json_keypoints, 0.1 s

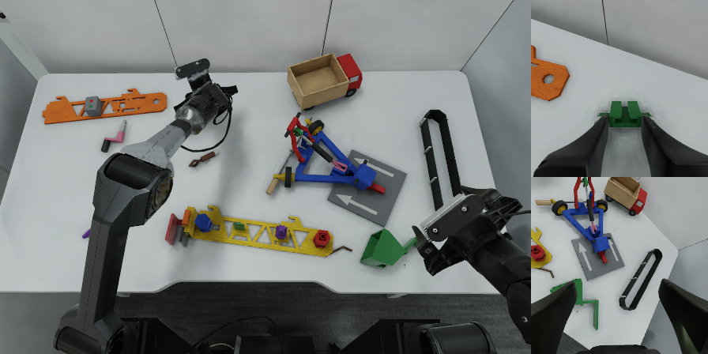R 196 -278 260, 71 11 -70, 54 -71 44, 90. L 571 174 45, 57 23 -79, 39 -92 1, 35. Camera 2 -3 847, 40 2 -92, 1 -100 -2
{"right": {"points": [111.1, -291.0, 344.2, 166.2, -238.9, 236.2, 225.8, -317.3, 284.6]}, "left": {"points": [503.0, 145.5, 139.0, 582.1, 148.2, 44.7, 560.5, 199.1, 44.3]}}

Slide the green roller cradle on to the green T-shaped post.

{"right": {"points": [111.1, -290.9, 344.2, 166.0, -238.6, 236.0, 226.0, -317.6, 284.6]}, "left": {"points": [502.0, 145.5, 150.4, 574.2, 164.6, 56.0, 566.4, 183.0, 55.9]}}
